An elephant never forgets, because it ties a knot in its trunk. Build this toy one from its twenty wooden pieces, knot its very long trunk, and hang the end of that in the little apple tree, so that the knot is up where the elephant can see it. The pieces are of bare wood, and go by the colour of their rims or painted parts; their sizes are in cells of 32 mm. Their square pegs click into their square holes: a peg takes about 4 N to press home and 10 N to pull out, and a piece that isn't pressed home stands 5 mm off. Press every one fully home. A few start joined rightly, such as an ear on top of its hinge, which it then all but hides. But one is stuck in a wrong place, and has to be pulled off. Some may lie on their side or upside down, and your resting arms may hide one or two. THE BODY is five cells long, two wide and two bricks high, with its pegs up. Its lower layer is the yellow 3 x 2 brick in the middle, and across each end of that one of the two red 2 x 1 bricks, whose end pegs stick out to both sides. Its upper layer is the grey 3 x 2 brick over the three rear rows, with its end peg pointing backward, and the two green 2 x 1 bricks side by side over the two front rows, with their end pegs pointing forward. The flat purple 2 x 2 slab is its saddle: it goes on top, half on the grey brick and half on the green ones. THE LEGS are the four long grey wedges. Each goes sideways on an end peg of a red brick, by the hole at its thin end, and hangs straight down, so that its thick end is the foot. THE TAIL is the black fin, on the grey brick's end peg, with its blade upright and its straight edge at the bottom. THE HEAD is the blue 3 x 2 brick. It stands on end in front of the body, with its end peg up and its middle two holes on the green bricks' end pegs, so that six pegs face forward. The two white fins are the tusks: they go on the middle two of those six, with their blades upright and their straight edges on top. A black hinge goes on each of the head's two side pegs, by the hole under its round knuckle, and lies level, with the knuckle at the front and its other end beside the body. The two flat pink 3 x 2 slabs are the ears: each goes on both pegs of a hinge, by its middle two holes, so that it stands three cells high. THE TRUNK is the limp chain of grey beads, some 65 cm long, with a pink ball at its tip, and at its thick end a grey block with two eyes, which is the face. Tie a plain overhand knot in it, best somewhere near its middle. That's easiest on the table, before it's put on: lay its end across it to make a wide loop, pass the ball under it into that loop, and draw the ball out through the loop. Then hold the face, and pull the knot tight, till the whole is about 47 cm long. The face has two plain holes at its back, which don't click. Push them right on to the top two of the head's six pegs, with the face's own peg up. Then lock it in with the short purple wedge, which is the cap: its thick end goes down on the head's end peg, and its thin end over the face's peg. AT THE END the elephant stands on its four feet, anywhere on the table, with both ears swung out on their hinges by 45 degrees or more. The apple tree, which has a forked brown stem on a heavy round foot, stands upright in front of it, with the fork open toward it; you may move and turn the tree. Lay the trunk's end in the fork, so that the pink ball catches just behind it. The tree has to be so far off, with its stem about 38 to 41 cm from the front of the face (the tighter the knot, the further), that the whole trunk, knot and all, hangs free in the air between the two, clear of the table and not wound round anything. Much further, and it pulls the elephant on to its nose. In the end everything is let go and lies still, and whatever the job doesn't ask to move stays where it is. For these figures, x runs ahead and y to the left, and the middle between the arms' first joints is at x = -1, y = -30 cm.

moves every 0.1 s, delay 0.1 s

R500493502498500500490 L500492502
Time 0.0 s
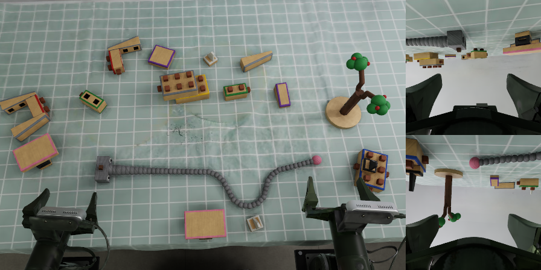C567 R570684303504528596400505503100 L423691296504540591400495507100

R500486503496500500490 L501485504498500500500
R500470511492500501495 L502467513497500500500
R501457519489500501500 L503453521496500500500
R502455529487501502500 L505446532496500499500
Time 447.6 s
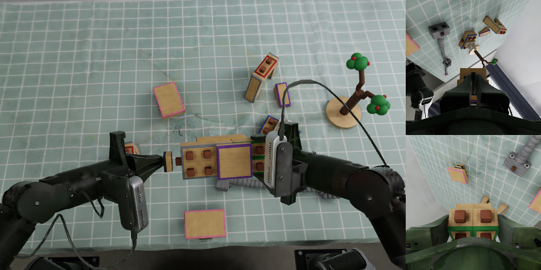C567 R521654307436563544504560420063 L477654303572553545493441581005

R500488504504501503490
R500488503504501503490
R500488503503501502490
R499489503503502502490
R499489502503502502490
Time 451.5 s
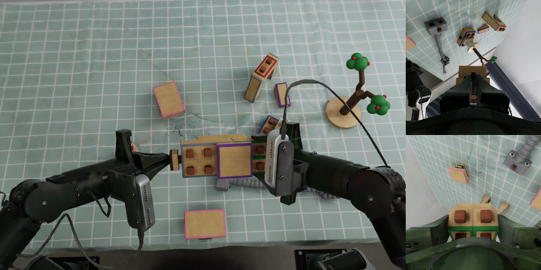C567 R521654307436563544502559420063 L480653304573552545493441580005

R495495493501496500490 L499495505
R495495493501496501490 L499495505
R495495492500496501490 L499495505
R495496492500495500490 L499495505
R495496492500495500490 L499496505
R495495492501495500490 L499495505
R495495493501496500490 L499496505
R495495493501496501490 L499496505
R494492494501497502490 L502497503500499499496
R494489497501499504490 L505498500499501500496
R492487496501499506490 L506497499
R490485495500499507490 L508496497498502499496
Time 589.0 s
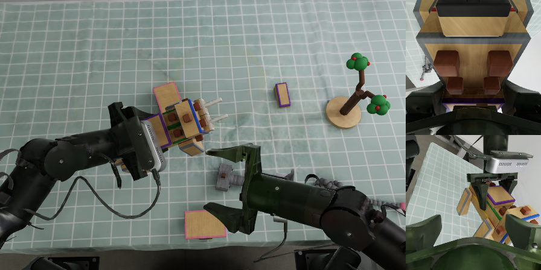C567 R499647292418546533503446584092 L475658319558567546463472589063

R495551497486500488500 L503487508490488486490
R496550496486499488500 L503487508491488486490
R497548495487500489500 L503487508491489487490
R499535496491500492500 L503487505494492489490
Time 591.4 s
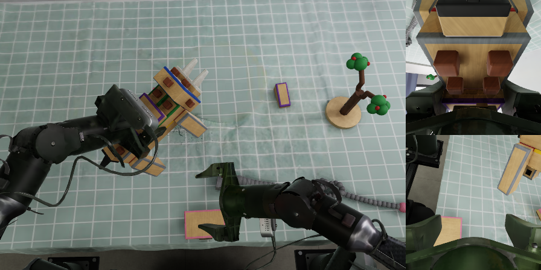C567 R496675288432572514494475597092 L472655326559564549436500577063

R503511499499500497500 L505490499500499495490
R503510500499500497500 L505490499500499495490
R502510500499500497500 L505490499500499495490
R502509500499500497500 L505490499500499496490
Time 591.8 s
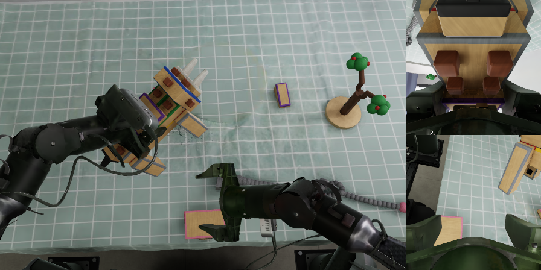C567 R496675288432572514494475597092 L472655326559564549436501577063

R502509500499500497500 L503491500501499497490
R502509500499500497500 L502493500
R502509500500499497500 L502495499
R502509500500499497500 L502495499
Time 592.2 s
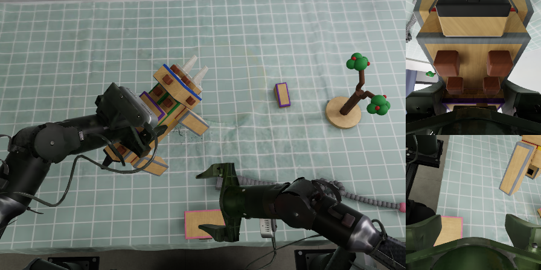C567 R496675288432572514494476597092 L473654326560563549435503576063

R502509500500499497500 L502496499
R502509500499499497500 L502496499
R502509500499499497500 L502495499
R502509500500499497500 L502495499
R502509499500499497500 L502496499
R502509500499499497500 L502496499
R502509500499500497500 L502495499
R504524496495500493500 L500494503498496495490
R505539491490500489500 L498493507494492492490
R506543489488500488500 L498492508493491491490
R509546486487501487500 L496492511492489489490
R511547483486501486500 L495494512490488489490
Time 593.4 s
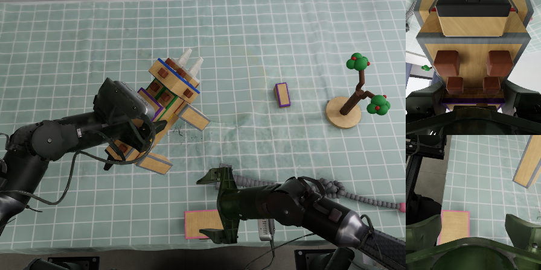C567 R497683286438578508493484599092 L472652327561561551430511571063

R510540485488501488500 L496496510492490491490
R510533487490500490500 L495495511491489490490
R509527489492500491500 L494494512490488488490
R508521491494500493500 L493493514488486485490
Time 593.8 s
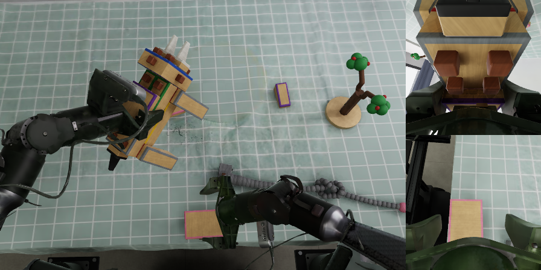C567 R499693283446584501494495600092 L470651332560559553423527558063

R506515493495500495500 L492493514487485485490
R506512494497499496500 L492493514487486484490
R506511495497499497500 L492493514487486484490
R505510495497499497500 L492493513487486484490
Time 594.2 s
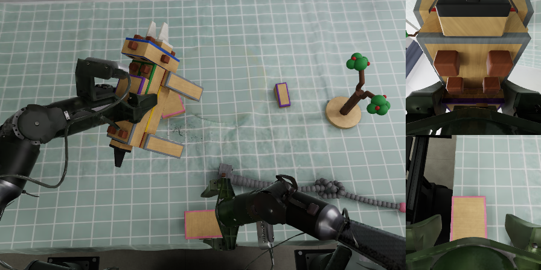C567 R499695282447585499495497600092 L467649336560556556420544541063

R505510495498499497500 L492493513487486484490
R505510495498499496500 L491492513487486484490
R505510496498499496500 L491492513488487484490
R505510496498499497500 L490492513488487483490
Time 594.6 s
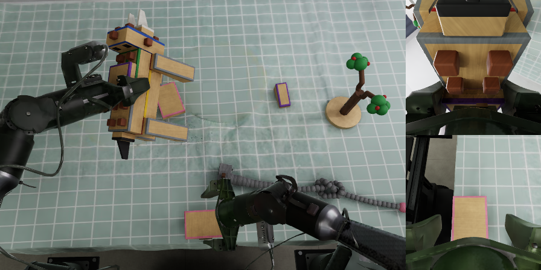C567 R499695282447585499495498600092 L462647342559553560425563518063

R505509497498499497500 L490492512488487483490
R505510497498499497500 L490492512488487482490
R505510496498499497500 L490492512488487482490
R505510496498499496500 L489492512488488482490
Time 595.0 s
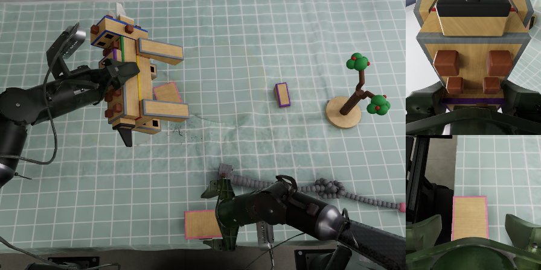C567 R499695282447585499495498600092 L459645346558551564434576500063

R505510496498499496500 L489491512488488482490
R505509496498499497500 L488491511489488482490
R505509497498499497500 L488491511489488481490
R506509497499499496500 L488491511489489481490
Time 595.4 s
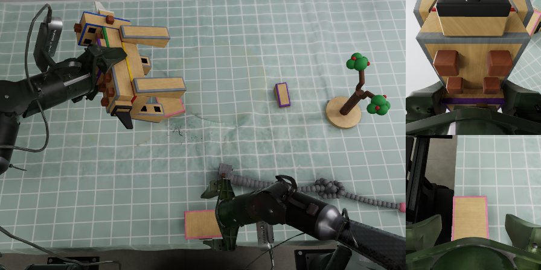C567 R499695282447585499495498600092 L453643351556547568452585481063

R505509496498499497500 L488490511489489481490
R505509497498499497500 L487490510490489481490
R505509497499499497500 L487490510490489480490
R505509496499499497500 L487490509490490480490
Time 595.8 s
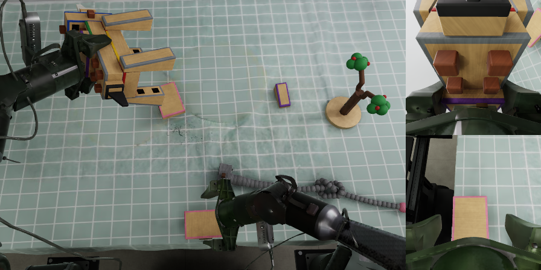C567 R499695282447585499495498600092 L448641356554544572474590465063

R505509496498499497500 L486489509490490480490
R506509497498499496500 L486489509490490480490
R506509497498499496500 L486489509491490479490
R505509497499499497500 L486489508491491479490
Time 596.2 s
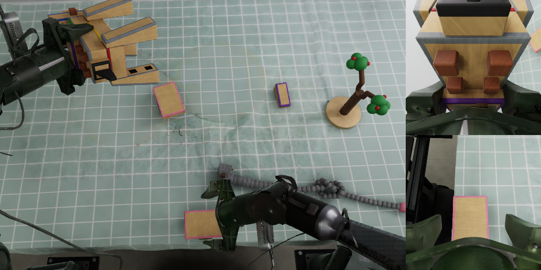C567 R499695282447585499495499600092 L440639361551540576502588453063

R505509497499499497500 L485489508492491479490
R505509497499499497500 L484489508492491479490
R505509497499499497500 L485488507492491478490
R505509497499499497500 L484488507492492478490
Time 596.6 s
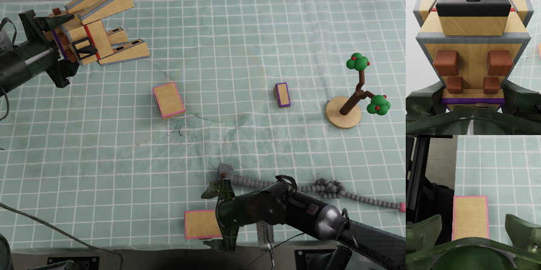C567 R499695282447585499495499600092 L433636365548535580528580448063

R506509497498499496500 L484487506493492478490
R506509496498499496500 L484487506493492478490
R505509497499499497500 L484487505493492477490
R505509497499499497500 L483487505494493477490
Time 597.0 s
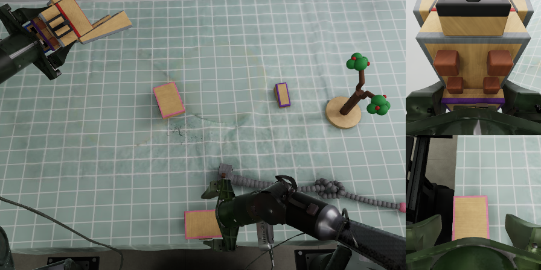C567 R499695282447585499495499600092 L426634368545532584550569448063

R505509497499499497500 L482487504494493477490
R505509497499498497500 L482487504495494477490
R505509497499498496500 L483486503495494476490
R506509497498499496500 L484486502496495476490
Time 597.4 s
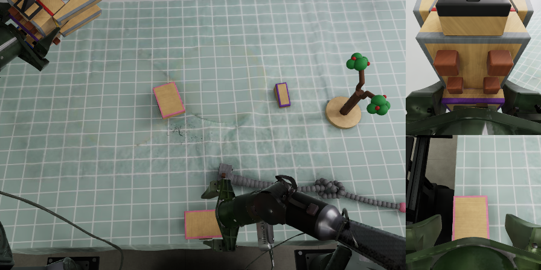C567 R499695282447585499495499600092 L417632370540527588571551452063

R505509497499499497500 L486486501496495476490
R505509497499499497500 L501491497495499477490
R505509497499499497500 L516495493493502478490
R505509497499499497500 L533501487492506480490
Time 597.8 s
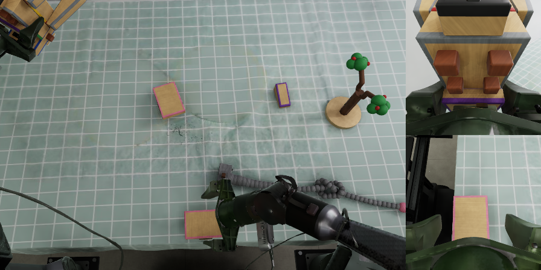C567 R499695282447585499495499600092 L410630372536522591587527459063

R505509497499499497500 L545506483492510481490
R506509496498498496500 L549505481493511484490
R505509497498498496500 L551503478494512485490
R505509497499499497500 L552502475493512485490
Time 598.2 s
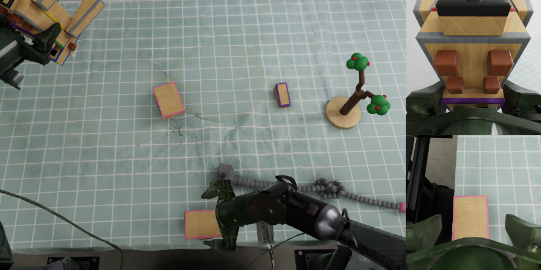C567 R499695282447585498495499600092 L419635370543524587588510454063

R505509497499499497500 L549501475493511486490
R505508497499499497500 L549502473492512486490
R505509497499499497500 L550503470492512485490
R505509497499499497500 L547503471492512485490
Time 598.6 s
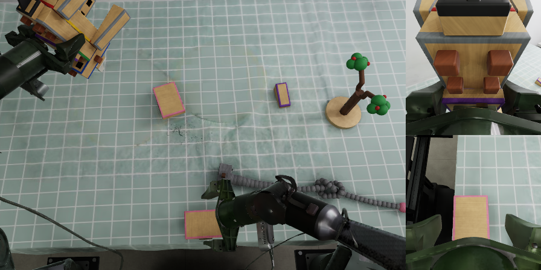C567 R499695282448585498495499600092 L433639364552525582585492448063

R505509497499499497500 L547504468492512485490
R505509497499499497500 L547504467491512485490
R505509497499499497500 L544503467491512486490
R504507498499499497500 L544503465490512486490
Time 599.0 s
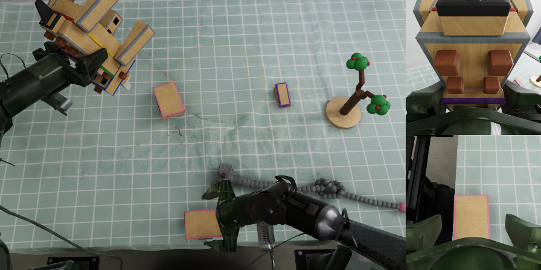C567 R499696281448585498495499600092 L443643359559526576581478445063

R504506498499499497500 L543503463490512486490
R504506498499499497500 L541503464490512486490
R503506499 L537502465491511487490
R502506499 L533500467492510489490
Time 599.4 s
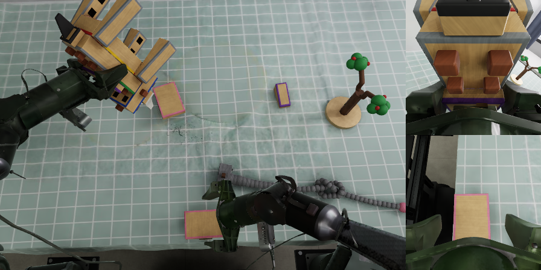C567 R500696281448586498495499600092 L453647351566527570574462444063

R502506499 L529499470493510490490
R502505499 L525497473495509491490
R503505499 L522497476496509491490
R503505499 L520496478496508492490
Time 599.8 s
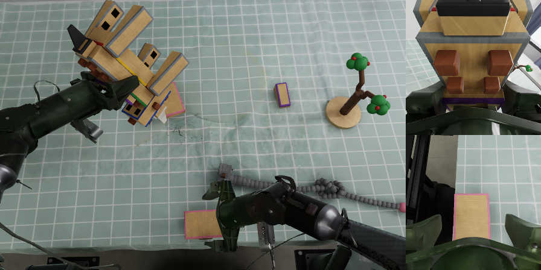C567 R500696281449586498495499600092 L459649346570528565569453445063

R502505499 L519495479497508493490
R502505499 L519494479497508493490
R502505499 L518494479497508493490
R502505499 L518495480497508493490
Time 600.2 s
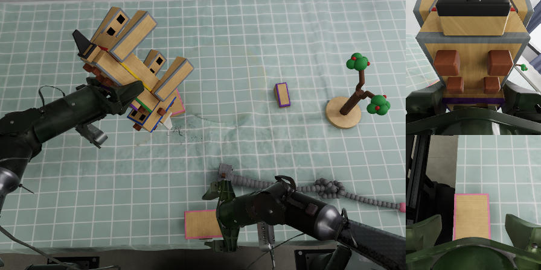C567 R500696281449586498495499600092 L461650343572528563567449446063

R503505499 L517495481498508493490
R502504499 L515493482499508494490
R502503500 L513492484499507494490
R502503499 L513491485500507495490
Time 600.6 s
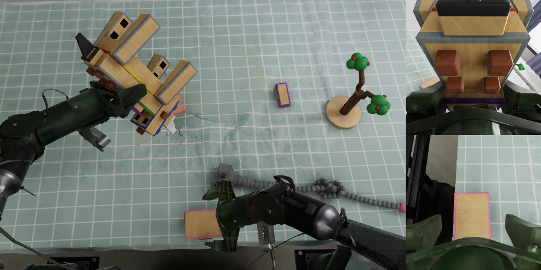C567 R500697281449586498495499600092 L462651343573528563566447447063

R502502499 L513491485500507495490
R502502500 L513492485500507495490
R502502499 L512492485500507495490
R501502499 L512492485500507495490
R501502499 L512492486500507495490
R501502499 L512492486500507495490
R501502500 L512492485500507495490
R501502500 L512492486500507495490
R501502500 L512492486500507495490
R501501500 L512492486500507495490
L512492486500507495490
L512492486500507495490
L511493487500507496490
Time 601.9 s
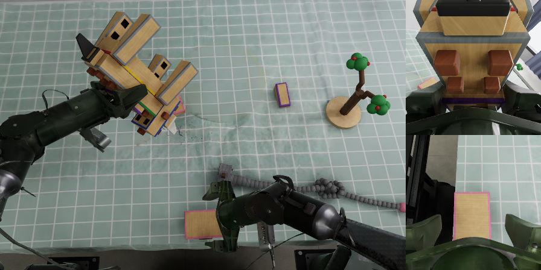C567 R500697281450586497495500600092 L463650342574527562565446446063

L508495490500505497490
L505497493500503498490
L502499497
L502499497
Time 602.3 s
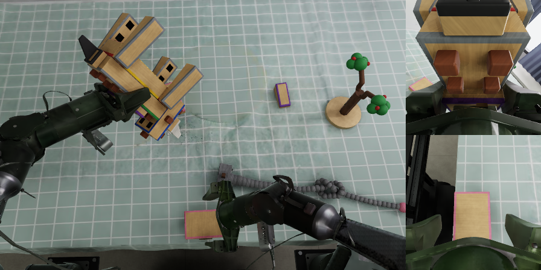C567 R500697281450586497494500600092 L465649339577525559561445443063

L502499497
L502499498
L502499498
L502500498
L502500497
L502500498
L502500498
L502499498
L502499498
L502499498
L502499498
L502499498
L502499498
L501500498
hold
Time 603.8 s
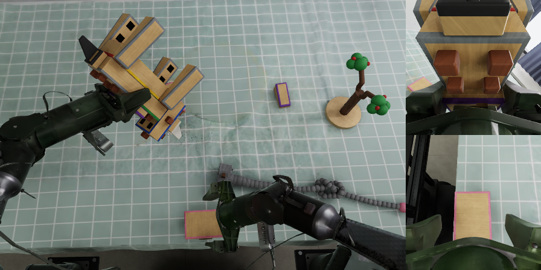C567 R500697281450587497494500600092 L466649339578525558560444443063

hold
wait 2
R499505499
R498509499
R497516500
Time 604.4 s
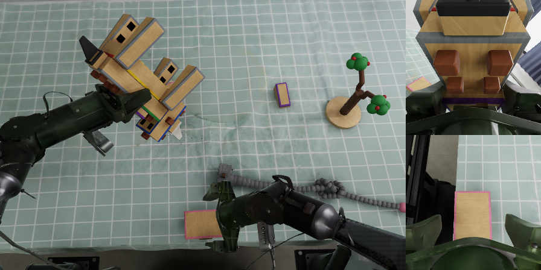C567 R500698281451587496494501600092 L466649339578525558560444443063

R495519500
R494518501
R494513502
R495510502
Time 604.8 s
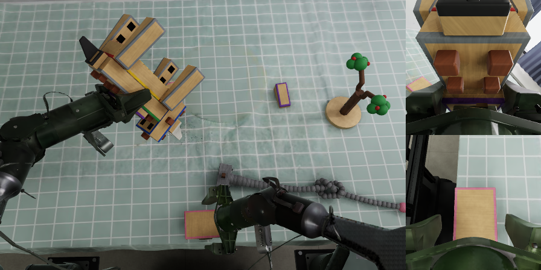C567 R499704280451587496493501600092 L466649339578524558560444443063

R496509502
R497509502
R497509502
R498507502
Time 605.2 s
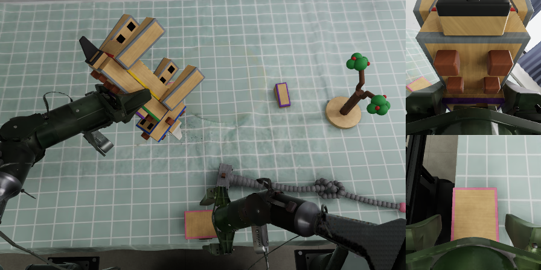C567 R498707280451587496493501600092 L466649339578524558560444443063

R498506502
R498506501
R499504501
R500502502
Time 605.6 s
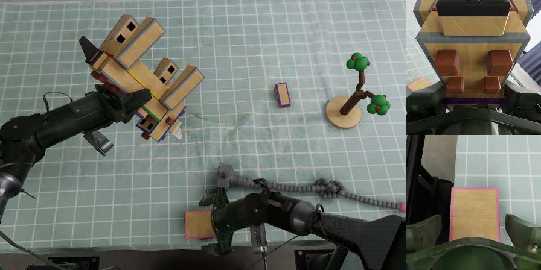C567 R498709280451587496493501600092 L466649339578525558560444443063

R500501502
hold
hold
hold
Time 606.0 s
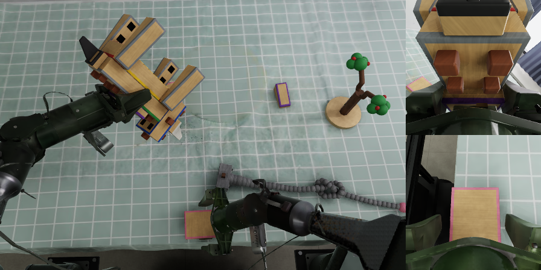C567 R498709280451587496493501600092 L466649339578524558560444443063

hold
hold
hold
hold
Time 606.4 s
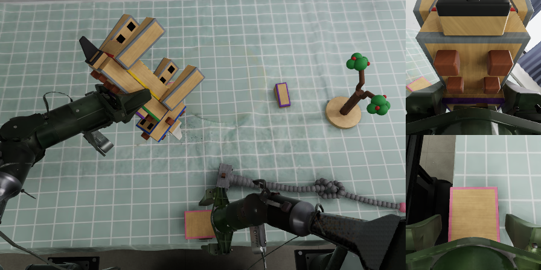C567 R498709280450587497494501600092 L466649339578524558560444443063

R500500500500500500460 L507501496500502501490
R500500500500500500460 L515503493500505501490
R500500500500500500460 L526506485500508502490
R500500500500500500460 L534509480499511503490
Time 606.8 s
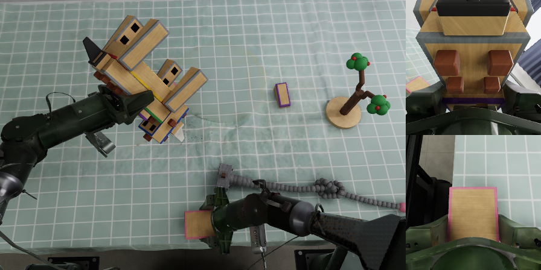C567 R498709281450587497494500600063 L470649337580525554558444440063

R500500500500500500460 L532509481499510504490
R500500500500500500460 L525509485500508504490
L520510489500506504490
R499496500 L511508495500503504490
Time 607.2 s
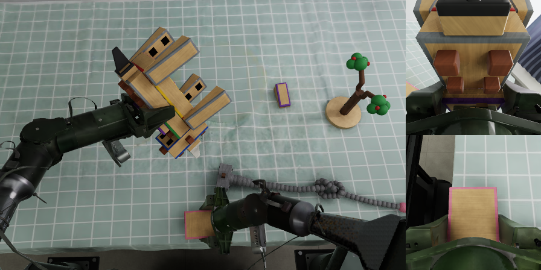C567 R498709281450587497494500600063 L479650330586526545551445434063

R499493500 L505507499500501503490
R498481499500499501490 L501507503
R496469500 L500506504
R493456499504495503490 L500506504
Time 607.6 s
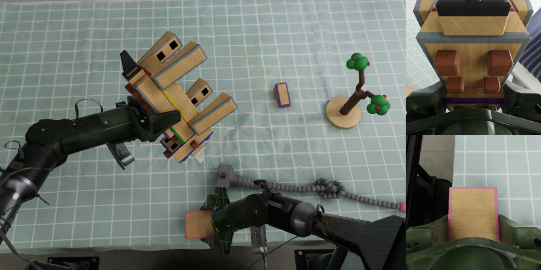C567 R498708280451587497494501600063 L481650329586526543550445433063

R491451498506492503490 L500506503
R490452497510487505490 L500506503
R490454497513485506490 L500506503
R493455504516484508490 L500506503
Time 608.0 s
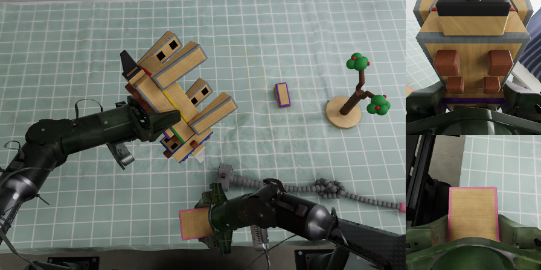C567 R495695280449586497485494599063 L481650329586526543550445433063

R496455511517484509490 L500506503
R500455517519484510490 L500506503
R502454519520486511490 L500505502
R503454519520487511490 L500504501
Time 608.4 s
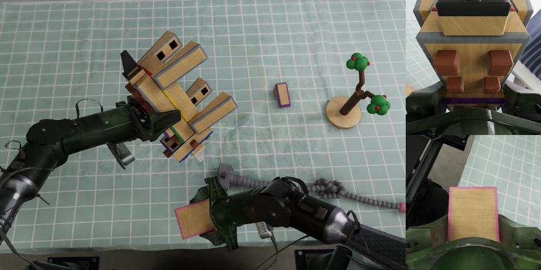C567 R495682283440580502468473591063 L481651330586527544551446433063

R503454518520487511490 L500503501
R505454517521487510490 L500503501
R506454515522488509490 L500503501
R506455514523488509490 L500502501
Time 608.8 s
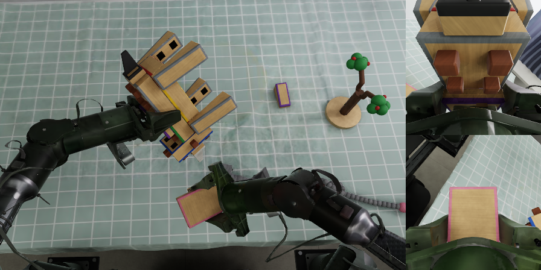C567 R496671289432573509460452578063 L481651330586527544551446433063

R507455513523489508490 L500502501
R506458516524489507490
R504461518524489506490
R503464521525489506490
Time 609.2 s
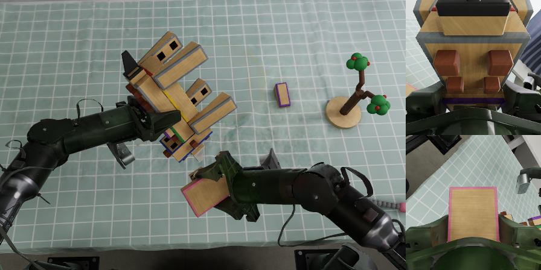C567 R498662293426566515456436562063 L481652330586528543551446433063

R503467520523490505490
R502473515518493504490
R500478514515495503490
R499481514513496503490
